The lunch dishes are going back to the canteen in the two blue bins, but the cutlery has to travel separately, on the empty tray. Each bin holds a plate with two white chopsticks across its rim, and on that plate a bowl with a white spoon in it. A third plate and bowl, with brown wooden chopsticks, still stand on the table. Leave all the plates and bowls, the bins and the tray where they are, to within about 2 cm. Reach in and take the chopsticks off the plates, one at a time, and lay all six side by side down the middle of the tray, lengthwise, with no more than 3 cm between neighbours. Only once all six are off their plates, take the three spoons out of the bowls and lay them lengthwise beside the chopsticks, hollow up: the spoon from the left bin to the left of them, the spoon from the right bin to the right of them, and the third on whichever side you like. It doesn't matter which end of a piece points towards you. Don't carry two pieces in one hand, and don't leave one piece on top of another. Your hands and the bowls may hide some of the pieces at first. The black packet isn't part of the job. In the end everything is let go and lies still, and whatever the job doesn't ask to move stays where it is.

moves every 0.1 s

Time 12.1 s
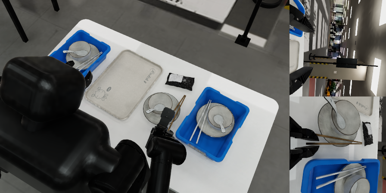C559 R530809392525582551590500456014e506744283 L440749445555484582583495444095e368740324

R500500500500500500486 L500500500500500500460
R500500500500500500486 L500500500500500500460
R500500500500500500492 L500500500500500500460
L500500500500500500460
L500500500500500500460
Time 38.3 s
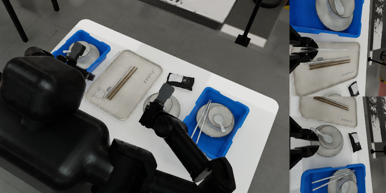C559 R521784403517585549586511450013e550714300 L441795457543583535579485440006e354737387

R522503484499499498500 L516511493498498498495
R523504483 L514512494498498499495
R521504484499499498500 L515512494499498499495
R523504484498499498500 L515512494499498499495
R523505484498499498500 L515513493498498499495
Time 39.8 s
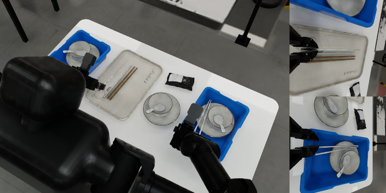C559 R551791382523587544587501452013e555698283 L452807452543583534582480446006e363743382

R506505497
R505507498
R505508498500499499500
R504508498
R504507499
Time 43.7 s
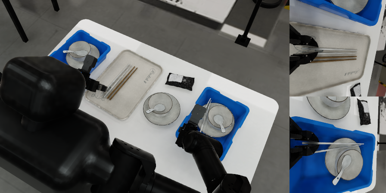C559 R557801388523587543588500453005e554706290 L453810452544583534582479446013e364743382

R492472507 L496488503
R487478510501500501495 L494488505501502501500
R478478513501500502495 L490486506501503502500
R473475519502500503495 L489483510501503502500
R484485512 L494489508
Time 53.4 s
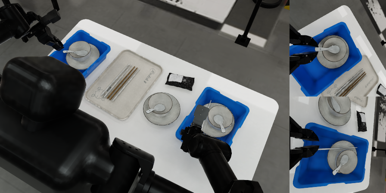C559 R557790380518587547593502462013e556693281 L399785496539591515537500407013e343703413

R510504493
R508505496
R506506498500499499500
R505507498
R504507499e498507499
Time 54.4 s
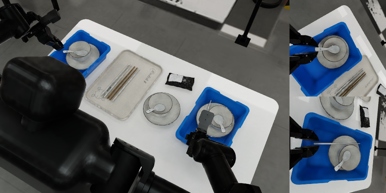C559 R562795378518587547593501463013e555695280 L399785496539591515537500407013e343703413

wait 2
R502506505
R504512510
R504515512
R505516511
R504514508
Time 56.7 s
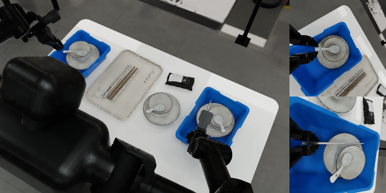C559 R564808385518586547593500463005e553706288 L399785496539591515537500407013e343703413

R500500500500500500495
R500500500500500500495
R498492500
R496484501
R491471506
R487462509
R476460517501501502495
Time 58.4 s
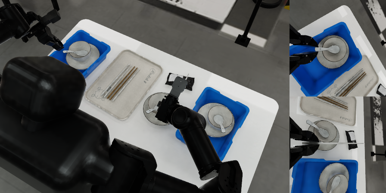C559 R530778405513587548589511457005e551712300 L399785496539591515537500407013e343703413

R475507514501501503495
R476509513
R477510513500502502495
R476510514500502503495
R477510514
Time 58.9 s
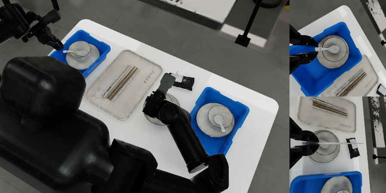C559 R518782413510587548588515455005e545720308 L399785496539591515537500407013e343703413

R477510513500501502495
R476509514501502502495
R477509514500502502495e481518513
R475511513500501502495
R477511513500501502495
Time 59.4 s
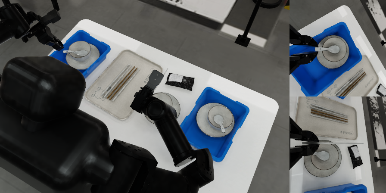C559 R506786420509587549586518453005e537728315 L399785496539591515537500407013e343703413

R477512512500502502495
R477513512500502502495
R477514512500501503495
R478515512
R478515512500502502495
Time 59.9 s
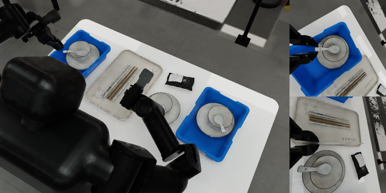C559 R494793427507587550584522451005e529733322 L399785496539591515537500407013e343703413

R477515512500502503495
R478515512
R479516512500501502495
R478515512501501502495
R488509506
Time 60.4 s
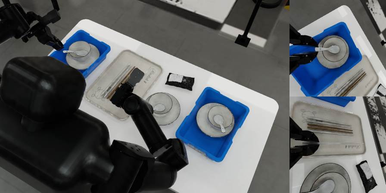C559 R483799434505586551583525450005e520736329 L399785496539591515537500407013e343703413

R488509505499501501495
R488510507500502501495
R485509508
R493507503
R495507502500500501495
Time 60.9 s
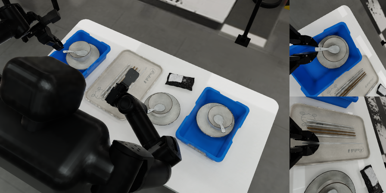C559 R478803437504586551582526449005e515737332 L399785496539591515537500407013e343703413

R495507503
R494507503
R495506503e500497507
R496506502e501496507
R496505502500500500495
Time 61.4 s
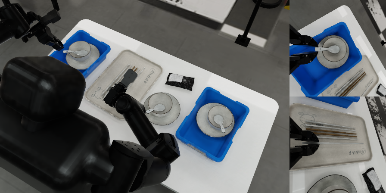C559 R476806438504586551581527449005e514737334 L399785496539591515537500407013e343703413

R496506502
R497503502
hold
hold
hold
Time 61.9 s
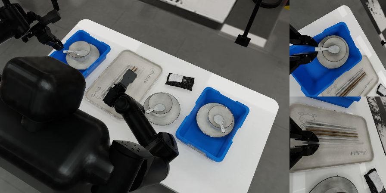C559 R475807438503586551581527448005e513737335 L399785496539591515537500407013e343703413

R498503501 L504505502500500500517
R496505502500501501495 L508510504500500500517
R495508502 L510515503500501499512
R496509501 L508515502500501500505
R497508500 L505514501
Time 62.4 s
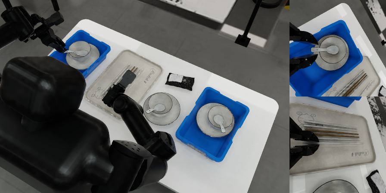C559 R474810440503586551581528448005e511737336 L401790498539591516537500407029e347706414

R498505500e502496505 L505508501
R498505500e503496505 L503507501
R500505500 L503507501
R500505499 L504509500
R498504500 L503508500
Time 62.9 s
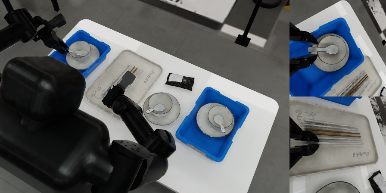C559 R473812440503586551581528448005e511736337 L403793498539591515536500407029e349708415

R498505500 L502508500
R498505500 L502508501
R499504500 L502507500
R499502500e503497504 L502503499
Re503496504
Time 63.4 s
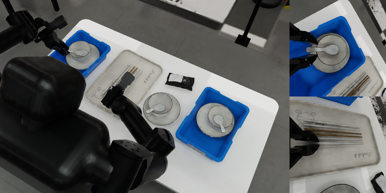C559 R472814440503586551580528448005e511736338 L403796498539591515537500407029e351709415

hold
hold
hold
R500500499499500500514 L501501500500500500470
R500500499499500500509 L501501500500500499470
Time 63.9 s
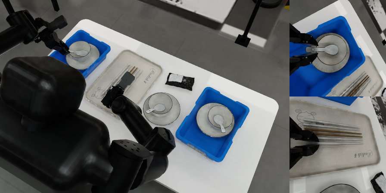C559 R472814440503586550581528448010e511735339 L404796498539591516536500407019e351709415

R501500500500500500506 L501501500500500500480
L500501500500500500484
L500500500500500500484
L500500500500500500484
R501492499 L500496500
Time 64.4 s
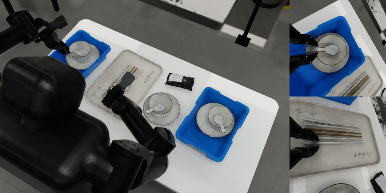C559 R473813440503586550581527448013e512735338 L404796498539591515536500407017e351709415

R503485498 L500492500
R511477495500499500500 L499486500
R518472492500498499500 L499483501
R516477495501498499500 L500485502
R521473491501496500500 L504479500501499498490
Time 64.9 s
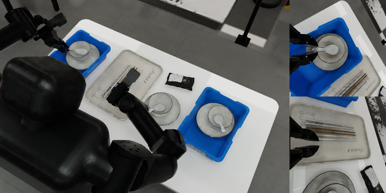C559 R479803436502587550582527450013e521733334 L404790497539591515537500407017e348707415

R531468484500494499500 L507472498501497497490
R536467488500495498500 L509476496502496497490
R526471490500495499500 L511485493502496497490
R524474490501495499500 L511489492502496497490
R516485494 L506492496502498499490
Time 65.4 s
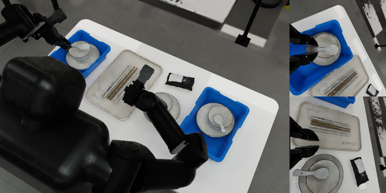C559 R495790429500587549587524457013e536725327 L409782495543588521543501410017e344705413

R515485494500498499500 L506495496501498499490
R519481490499496499500 L508496495501497498490
R528477491500496498500 L509495494502497497490
R526478490501496499500 L511497493502497497490
R526479489501496499500 L512499491502496498490
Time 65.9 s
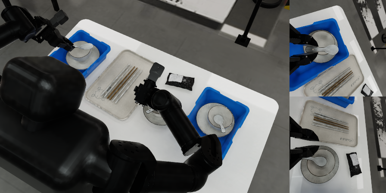C559 R505781424498587548590523462013e544718321 L414780492544586527549502413017e342706411

R518487493 L509500494
R515489495500498499500e506495491 L511500492501498497490
R517489491499496500500e508492489 L513499492502496497490
R526491489500497500500 L516501489501497497490
R526494489500497499500 L517501489501497496490
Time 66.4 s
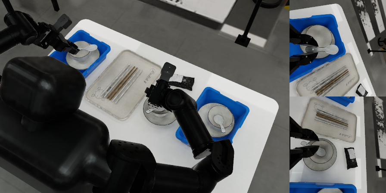C559 R516776419497588548592521467013e550713315 L420781488546583531554502416017e342710408

R525497488500497499500 L516500490502496496490e502516490
R526497489500497499500 L517500489502496496490e503517489
R528498488500497498500 L517500489502496496490
R528498489500497498500 L516500490502496497490
R528499488500497499500 L516501490502496497490
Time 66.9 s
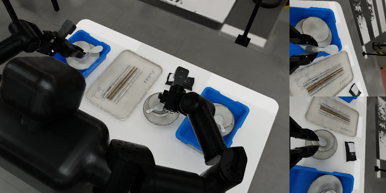C559 R529775412495588547594520473013e554706308 L428781483548579539561502421017e343717403

R528498489500497499500 L516501489502496496490
R528498488499497498500 L516500489502496496490
R527498489500497498500 L517500489501496496490
R528498489500497499500 L517502490502496496490
R528499488499497499500 L516504491502495496490
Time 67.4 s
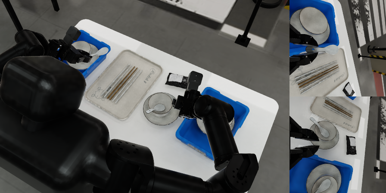C559 R542774406493588546596519479013e557700302 L436783478549574546567501426017e345724398

R529498488500497498500e502495490 L514508491502495496490
R528499488500497498500e501495490 L514509491502496496490
R527501488499498499500 L512511491502496497490
R526502487499498499500 L512512491502496497490
R527502488500497499500 L512514491501496496490
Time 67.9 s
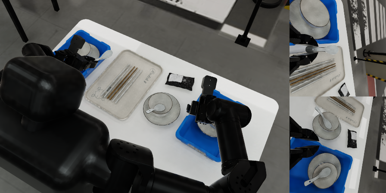C559 R556774400492589546597517485013e558697298 L443787474550569553573499432017e349732391

R527503487499497499500 L512514491501496496490
R527504486499497499500 L510515492502496497490
R527504487499497499500 L510515492502496497490
R527505487499498499500 L510516492501495497490
R526505488499497499500 L510516492501496497490
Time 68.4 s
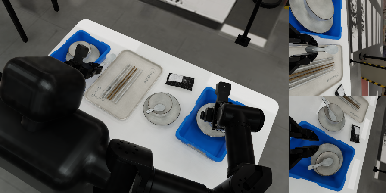C559 R569776394490589544598515491013e559693294 L448794471549564560579497438017e353738384

R527505487499497499500 L510516492501496497490
R527505488500498499500 L509516492501496497490
R527505487500498498500 L510516492501496497490
R525506487499497499500 L509516493501496497490
R515504492 L506511495
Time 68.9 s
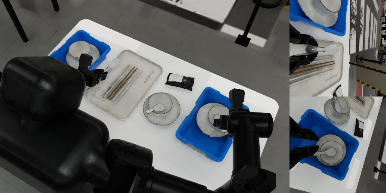C559 R581778387489590543599514496013e559691293 L453802468548559564583494444017e358742378

R514504494500499499500 L503510496
R514504494 L502509499501499500490
R516505492499499499500 L504510497
R511503495 L503507498501499499490
R507505498 L501502500
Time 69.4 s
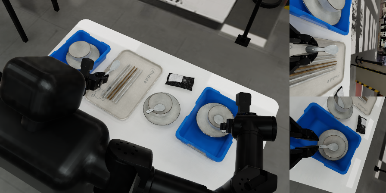C559 R588780385490590542599513498013e559691293 L454805467547558566584494446017e361744376

R504507500500499500500
R503508499
R503507499500499500500
R504508499
R504508498
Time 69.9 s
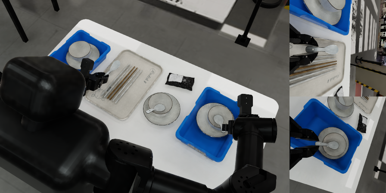C559 R590783385489590543599512499013e559693294 L454806467547558566584494446017e361744376

R502506498
R500504499e498506500
R499502500e498506500
R498501500
hold
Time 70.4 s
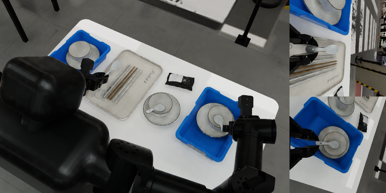C559 R591784384489590542599512499013e559694294 L454806467547558566584494445017e361744376

hold
hold
hold
R499505505500499500517 L500503500
R499510508500499500517 L500507500
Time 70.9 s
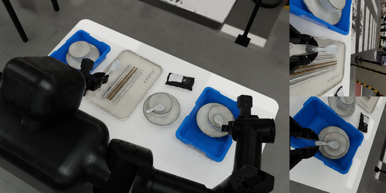C559 R590785385489590542599512500021e558695295 L454806467547558566584494445017e361744376

R498514509500499500512 L500509500
R499514507 L501508500
R498513506 L501506501
R500507503 L501503501
R501507501 L502502501
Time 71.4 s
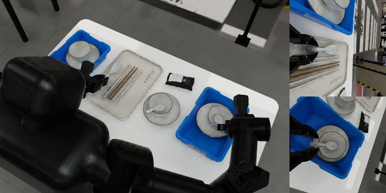C559 R589790389488590542599512501029e558699299 L453810467547558566584494445017e362744376

R501508501 L502503501
R499509501 L502504501
R500509500 L502503501
R500509500 L502502501
R500509500 L502503501
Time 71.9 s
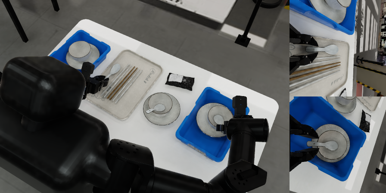C559 R589794390488590542599513501029e557701301 L454812467547558566584494445017e363745376

R500506500 L502502501
R500503500
R501502499
R501502499
R501501499
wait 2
R500501499500500500471 L500500500499500500514
